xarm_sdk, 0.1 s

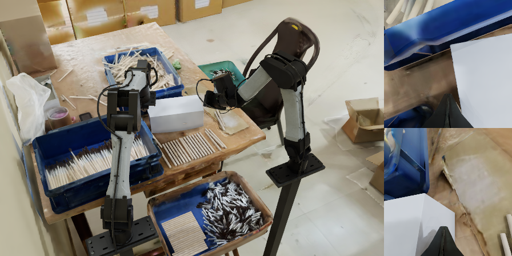R 452 -186 86, 82 16 -56, -13 -89 -44, 0. L 511 77 91, 37 -10 -93, -39 -92 -5, 0. Camera -587 363 981, 68 -31 -67, -42 -91 0
right.set_servo_cartesian([452.5, -185.6, 85.8, -141.6, -44.7, -37.5])
right.set_gripper_position(0)
left.set_servo_cartesian([511.3, 77.4, 91.2, -176.7, -22.1, -24.2])
left.set_gripper_position(0)

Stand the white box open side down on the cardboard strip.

right.set_servo_cartesian([450.0, -182.6, 78.3, -143.2, -43.9, -35.9])
left.set_servo_cartesian([505.8, 80.0, 78.3, -176.6, -19.8, -24.3])
